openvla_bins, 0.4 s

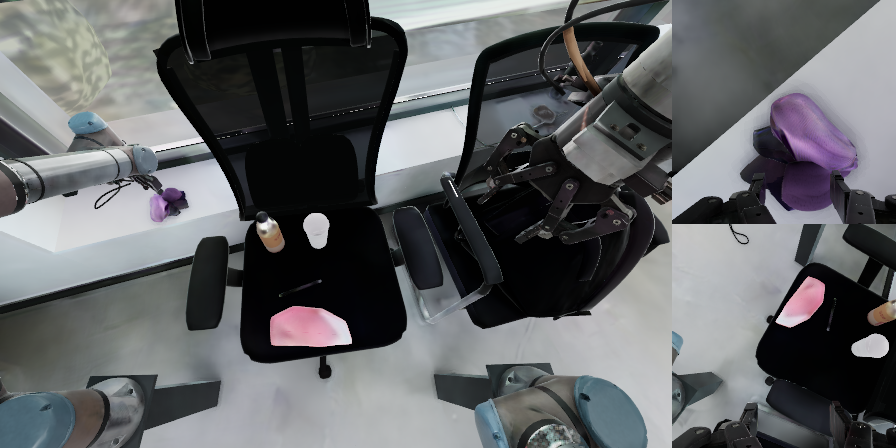R 224 -12 354, -18 48 86, -58 -76 31, 61. L -683 -131 1002, 0 47 88, -92 -35 19, 56. Camera 950, 0 -47 -88

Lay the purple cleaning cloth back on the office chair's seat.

128 128 128 128 128 128 178 128 130 130 128 128 129 162
